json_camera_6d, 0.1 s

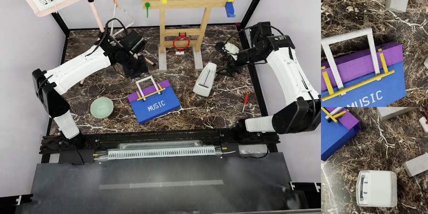R 268 -186 782, -59 8 81, 38 -85 36, 73. L -78 -157 809, 33 15 93, 90 -36 -26, 35. Camera 878, -1 -38 -92
{"right": {"position": [0.268, -0.186, 0.782], "rotation": [-0.716, -0.513, -0.473, 0.378, -0.855, 0.356], "gripper": 0.073}, "left": {"position": [-0.078, -0.157, 0.809], "rotation": [-0.290, -0.922, 0.258, 0.897, -0.356, -0.262], "gripper": 0.035}}

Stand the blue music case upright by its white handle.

{"right": {"position": [0.268, -0.186, 0.781], "rotation": [-0.716, -0.512, -0.474, 0.378, -0.855, 0.354], "gripper": 0.075}, "left": {"position": [-0.107, -0.146, 0.844], "rotation": [-0.358, -0.877, 0.321, 0.923, -0.383, -0.018], "gripper": 0.030}}
